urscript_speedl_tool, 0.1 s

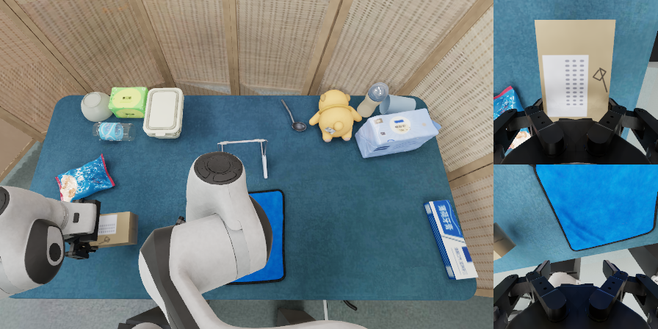R -102 661 45, -19 94 -27, 95 10 -31, 85. L -420 750 92, 0 100 0, 10 0 -99, 83. Camera 849, 0 93 36, 100 0 0

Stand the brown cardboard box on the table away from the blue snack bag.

speedl(in_tool([-0.001, -0.054, 0.029, -0.01, -0.02, -0.13]), a=5) # right
rq_move(0) # right
speedl(in_tool([0.003, 0.000, 0.066, -0.02, 0.01, 0.05]), a=5) # left
rq_move(127) # left
